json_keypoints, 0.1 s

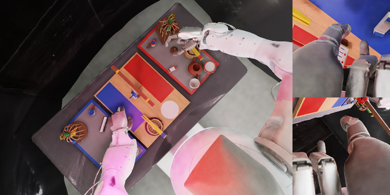R 524 -273 151, 9 76 -64, -99 11 -1, 48, tips -52 -66 200, -49 -123 201, -25 -78 96, -5 -80 91, 13 -87 81. L 447 126 78, 5 -19 -98, 100 -2 6, 30, tips -47 75 196, -46 113 196, -27 76 99, -5 79 94, 13 84 84. Camera 381 40 1010, 6 -6 -100, -69 -73 0
{"right": {"points": [513.8, -364.0, 228.3, 558.0, -276.2, 151.5, 490.7, -269.0, 151.0], "thumb": [-51.9, -65.7, 200.4], "index": [-49.2, -123.5, 200.9], "middle": [-24.8, -77.7, 96.4], "ring": [-4.7, -80.5, 90.6], "little": [13.5, -86.9, 81.4]}, "left": {"points": [440.2, 149.4, 195.1, 471.5, 126.1, 79.0, 421.9, 126.9, 76.1], "thumb": [-46.5, 75.3, 195.9], "index": [-45.7, 112.8, 195.9], "middle": [-26.5, 76.2, 98.8], "ring": [-5.4, 78.6, 93.9], "little": [13.2, 84.2, 83.6]}}

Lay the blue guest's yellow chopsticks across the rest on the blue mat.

{"right": {"points": [513.9, -364.0, 228.5, 559.2, -276.3, 151.8, 489.8, -268.8, 151.2], "thumb": [-51.8, -65.8, 200.4], "index": [-48.9, -122.8, 200.8]}, "left": {"points": [405.9, 133.9, 208.5, 435.3, 102.9, 93.3, 386.2, 120.7, 87.9], "thumb": [-46.3, 75.7, 195.7], "index": [-45.6, 112.3, 195.8]}}
